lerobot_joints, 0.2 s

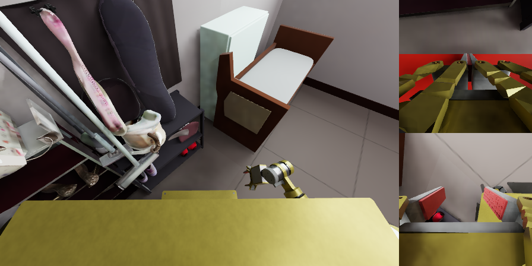R joints -111 93 -117 112 -6 -84 -65, 298 -298 -288, 13 16 -98, -99 3 -13, 70. L joints -72 -111 30 -38 50 -19 -30, 20 509 -529, 33 27 -91, 64 -77 0, 0. Torso joints 10. Base. Camera 63 -2 596, 56 0 -83, -1 -100 0
{"right_j1.pos": -110.8, "right_j2.pos": 92.9, "right_j3.pos": -117.3, "right_j4.pos": 112.3, "right_j5.pos": -6.3, "right_j6.pos": -83.8, "right_j7.pos": -65.1, "right_grip.pos": 85, "left_j1.pos": -72.4, "left_j2.pos": -110.8, "left_j3.pos": 29.7, "left_j4.pos": -37.9, "left_j5.pos": 50.5, "left_j6.pos": -18.9, "left_j7.pos": -30.3, "left_grip.pos": 0, "t1.pos": 10.5, "forward.pos": 0.0, "left.pos": 0.0, "turn_left.pos": 0.0}

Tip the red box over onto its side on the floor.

{"right_j1.pos": -110.8, "right_j2.pos": 92.9, "right_j3.pos": -117.3, "right_j4.pos": 112.3, "right_j5.pos": -6.3, "right_j6.pos": -83.8, "right_j7.pos": -65.1, "right_grip.pos": 86, "left_j1.pos": -72.5, "left_j2.pos": -110.7, "left_j3.pos": 29.5, "left_j4.pos": -37.6, "left_j5.pos": 50.3, "left_j6.pos": -19.1, "left_j7.pos": -30.0, "left_grip.pos": 0, "t1.pos": 10.5, "forward.pos": 0.0, "left.pos": 0.0, "turn_left.pos": 0.0}
